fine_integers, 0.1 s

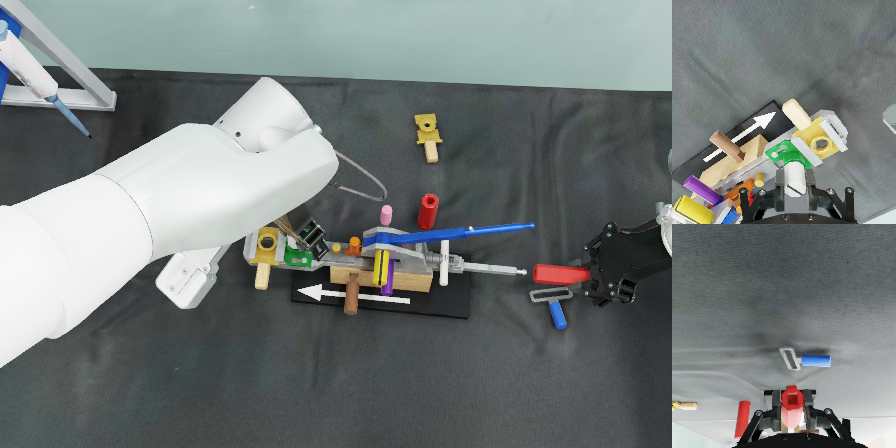R 540 -209 66, 3 50 -86, -100 2 -2, 20. L 547 123 110, 12 -7 -99, 63 78 2, 19. Camera 141 45 955, 45 4 -89, 8 -100 0
54014,-20916,6611,-18963,19328,4925,1970,54668,12312,11045,9994,28328,-440,1882

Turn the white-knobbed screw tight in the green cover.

54026,-20907,6624,-18956,19333,4927,608,54596,12341,11029,12332,27450,-488,1582
